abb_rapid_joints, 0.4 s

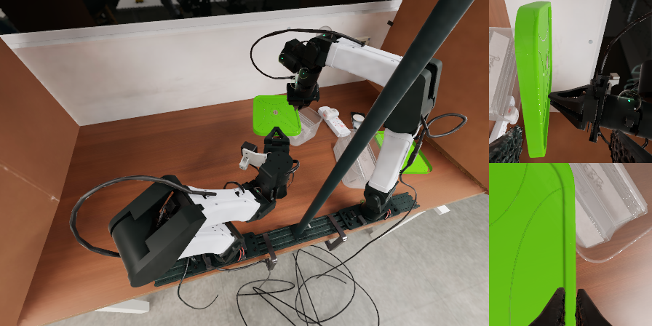R joints 26 106 105 -77 14 43, 369 -114 216, 30 -12 -95, -31 -95 3, 8. L joints -66 60 14 47 -46 -91, 226 27 235, 93 -36 1, 1 4 100, 55. Camera -168 234 667, 59 -16 -79, -26 -96 0
T_ROB_R: MoveAbsJ [26.1,105.5,105.0,-77.0,14.5,42.7], vmax, fine, tool0;
T_ROB_R: g_MoveTo 7.8;
T_ROB_L: MoveAbsJ [-66.4,60.3,14.0,47.3,-45.6,-91.2], vmax, fine, tool0;
T_ROB_L: g_MoveTo 55.3;

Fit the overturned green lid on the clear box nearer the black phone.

T_ROB_R: MoveAbsJ [20.6,89.6,84.6,-69.8,15.0,36.9], vmax, fine, tool0;
T_ROB_R: g_MoveTo 0.0;
T_ROB_L: MoveAbsJ [-66.9,60.4,11.8,47.3,-48.3,-91.0], vmax, fine, tool0;
T_ROB_L: g_MoveTo 55.9;
